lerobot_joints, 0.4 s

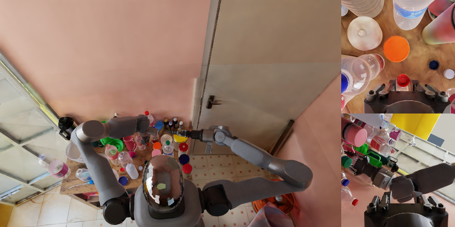R joints -87 -12 50 128 -35 23 19, 381 -43 422, 31 93 -19, -39 30 87, 45. L joints 122 68 -69 -95 -47 24 47, 467 120 116, 1 2 -100, -93 38 -1, 28. Camera -157 -23 1407, 56 -3 -83, -9 -100 -2
{"right_j1.pos": -86.9, "right_j2.pos": -12.1, "right_j3.pos": 50.3, "right_j4.pos": 127.8, "right_j5.pos": -35.2, "right_j6.pos": 23.3, "right_j7.pos": 19.2, "right_grip.pos": 44, "left_j1.pos": 122.0, "left_j2.pos": 68.4, "left_j3.pos": -68.6, "left_j4.pos": -95.1, "left_j5.pos": -47.0, "left_j6.pos": 24.2, "left_j7.pos": 47.1, "left_grip.pos": 27}

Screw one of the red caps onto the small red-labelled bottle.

{"right_j1.pos": -97.8, "right_j2.pos": -16.6, "right_j3.pos": 51.6, "right_j4.pos": 126.5, "right_j5.pos": -38.2, "right_j6.pos": 13.9, "right_j7.pos": 31.1, "right_grip.pos": 43, "left_j1.pos": 114.9, "left_j2.pos": 63.8, "left_j3.pos": -68.6, "left_j4.pos": -98.3, "left_j5.pos": -49.0, "left_j6.pos": 19.1, "left_j7.pos": 50.0, "left_grip.pos": 12}
